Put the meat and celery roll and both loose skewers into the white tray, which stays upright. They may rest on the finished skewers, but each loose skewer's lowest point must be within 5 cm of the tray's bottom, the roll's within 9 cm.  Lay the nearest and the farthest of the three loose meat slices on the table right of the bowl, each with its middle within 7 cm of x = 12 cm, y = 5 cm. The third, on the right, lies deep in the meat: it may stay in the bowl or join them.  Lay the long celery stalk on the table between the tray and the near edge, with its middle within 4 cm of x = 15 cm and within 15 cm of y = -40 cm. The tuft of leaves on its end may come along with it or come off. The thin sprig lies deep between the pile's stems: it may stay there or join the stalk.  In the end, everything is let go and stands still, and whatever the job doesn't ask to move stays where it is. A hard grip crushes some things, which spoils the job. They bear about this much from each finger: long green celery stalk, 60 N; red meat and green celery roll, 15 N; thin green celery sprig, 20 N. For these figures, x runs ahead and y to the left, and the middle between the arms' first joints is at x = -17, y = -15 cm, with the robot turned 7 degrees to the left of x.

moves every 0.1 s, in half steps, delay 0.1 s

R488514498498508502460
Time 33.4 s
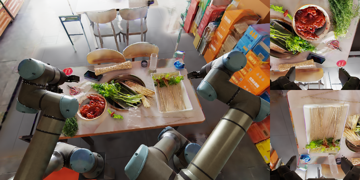C556 R585661385496588548400499493087 L405658379497587550400499497088

R477528494495516503460
R451560488490536509460
R434580483488550512460
R416602480485562516461
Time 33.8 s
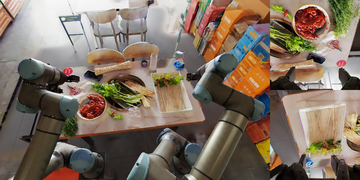C556 R578670383501590543401495512046 L405658379497587550400499497088

R412608478483564516468
R409614477483566516480
R409614477483568516500
R407612477483568516500
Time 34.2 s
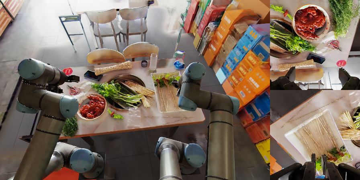C556 R562689379508594532415489552014 L405658379497587550400499497088

R407614477483568516500
R407612477483568516500
R409614477483568516500
R409612477481568515500
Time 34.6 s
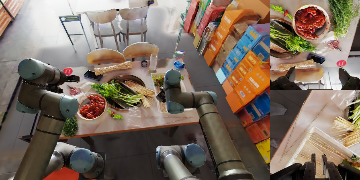C556 R545710375509598518446489583014 L405658379497587550400499497088

R407614477481566515500
R407616477483568517500
R409618477483568517500
R430616483486554512500
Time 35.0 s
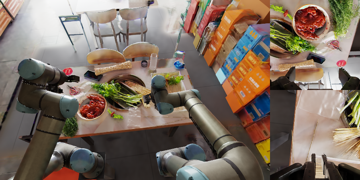C556 R529730371503600505487496599014 L405658379497587550400499497088

R447616487489538508500
R473614492495516503500
R485614495498506502500
R496590497
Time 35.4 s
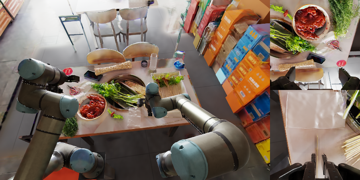C556 R522751369500600500503500600014 L405658379497587550400499497088

R500568498
R500532498
R500516498
hold
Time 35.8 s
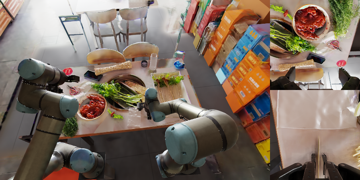C556 R522759369500600500503500600014 L405658379497587550400499497088

hold
R500506500
R500510502
R500512502
R500510500
R500508498
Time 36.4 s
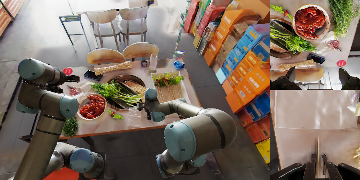C556 R522761369500600500503500600014 L405658379497587550400499497088

R500506498
hold
hold
hold
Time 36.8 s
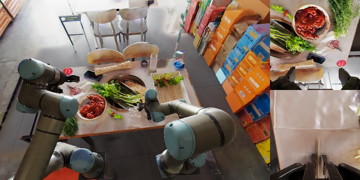C556 R522762369500600500503500600014 L405658379497587550400499497088

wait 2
R500502500
R500502500500500500485
R500502500500500500485
R500500500500500500486
hold
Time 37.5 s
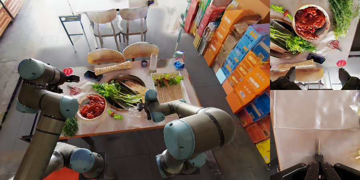C556 R522762369500600500503500600002 L405658379497587550400499497088

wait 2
R500484498
R501468494
R499442492
R499430492
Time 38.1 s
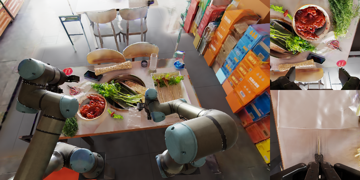C556 R522757368501600499503501600002 L405658379497587550400499497088

R499412494
R501402494
R501414496
R500436498
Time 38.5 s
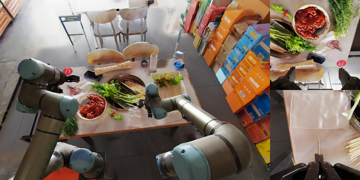C556 R522741366500600500503500600002 L405658379497587550400499497088

R500470500
R500486502
hold
hold
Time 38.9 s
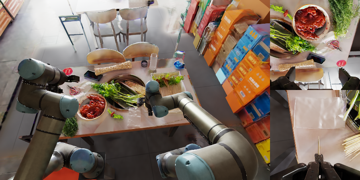C556 R522738366500600500503500600002 L405658379497587550400499497088

R513490508
R528482515
R552476527502482500498
R564478533502464498498
R573486538505442497498
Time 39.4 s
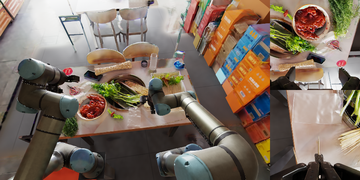C556 R529734370500600501493499600002 L405658379497587550400499497088

R573494538505432495498
R575500539505424495498
R573502538505424495498
R573502536505424495498
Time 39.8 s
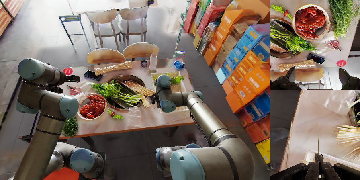C556 R543733378503600504450498587002 L405658379497587550400499497088

R573502536505424495498
R573502536503424494498
R573502538503424496498
R569504536505422497498
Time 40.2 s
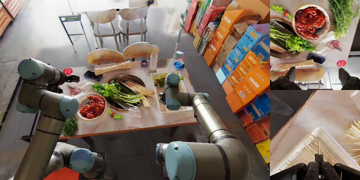C556 R556734384503600508416498554002 L405658379497587550400499497088

R569506536505422497498
R556516529505430495498
R547524524503438496498
R532544517502462498498
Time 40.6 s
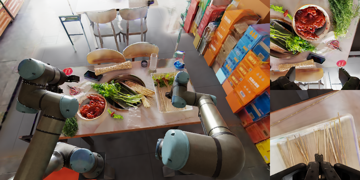C556 R567735390501599512401500512002 L405658379497587550400499497088

R524562512500484500498
R511566506
R504556501
R500532498500500500514
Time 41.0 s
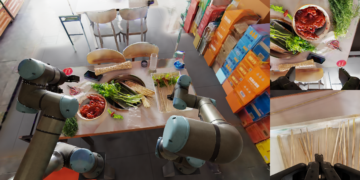C556 R570746392500599513400500505002 L405658379497587550400499497088

R500516498500500500507
R500502498500500500507
R500502498500500500495
hold
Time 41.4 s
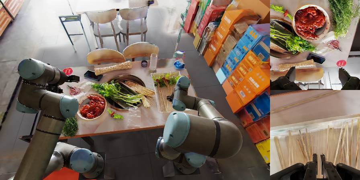C556 R570747392500599513400500505009 L405658379497587550400499497088

hold
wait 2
R500480498
R500462500
R490432488498510502506
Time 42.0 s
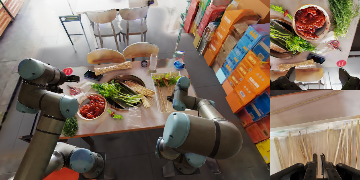C556 R570745391500599513400500505009 L405658379497587550400499497088

R478420474498520502506
R458440445497548504506
R445474428495566503500
R433504412493582505500
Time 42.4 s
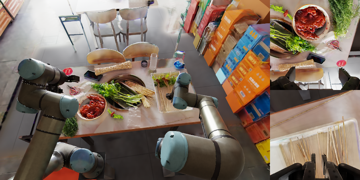C556 R564735383501599510404498529015 L405658379497587550400499497088

R431508412493580505500
R430510408493580505500
R432508410493580505500
R432510410493580505500
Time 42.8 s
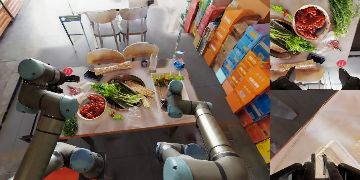C556 R551736367502600505431498572015 L405658379497587550400499497088

R433514414493580505500
R441534426495570505500
R451552437495560505500
R470582461498534502500
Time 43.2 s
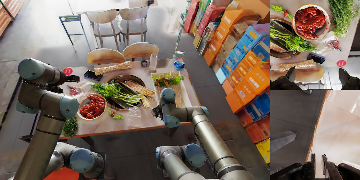C556 R541742353500600501470499595015 L405658379497587550400499497088

R481600477498514502500
R493594493
R497572495
R500534500
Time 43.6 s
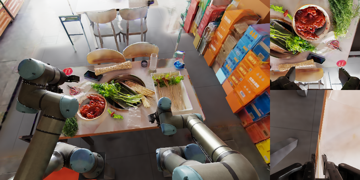C556 R538757350499600500475500597015 L405658379497587550400499497088

R500516498
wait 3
R498504502
R497510504
R497512504
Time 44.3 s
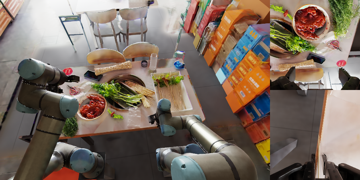C556 R538760351499600500475500597015 L405658379497587550400499497088

R500510502
R500506500
R500504500
hold
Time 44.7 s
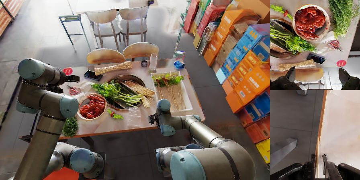C556 R538761351499600500475500597015 L405658379497587550400499497088

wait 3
R500502500
R500504500
R498504500500500500485
R498502500500500500485
